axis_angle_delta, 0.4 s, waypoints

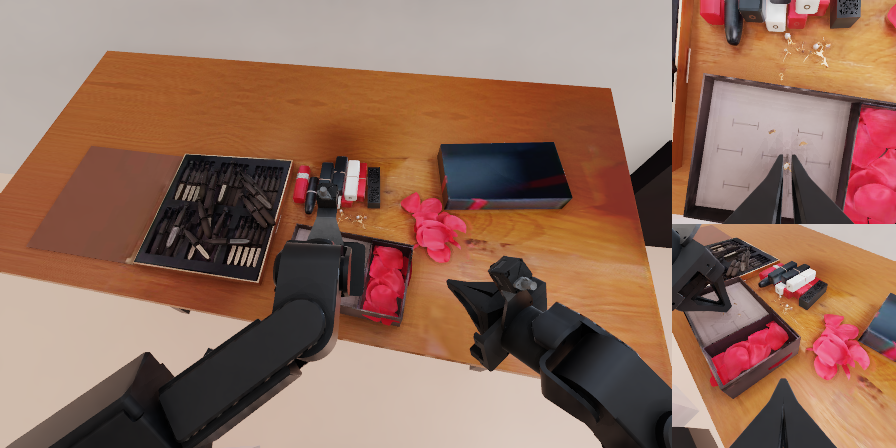R 486 -37 102, 59 65 -48, 74 -67 0, 0. L 513 134 61, 41 3 -91, 6 -100 0, 6. Camera 326 63 557, 45 13 -88, 15 -99 -7

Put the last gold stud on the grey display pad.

right position: 0.0 0.0 0.0; rotation: -0.51 0.11 -0.85 0.6
left position: -0.6 0.1 -1.2; rotation: -0.16 0.96 0.24 1.3; gripper: 0.3
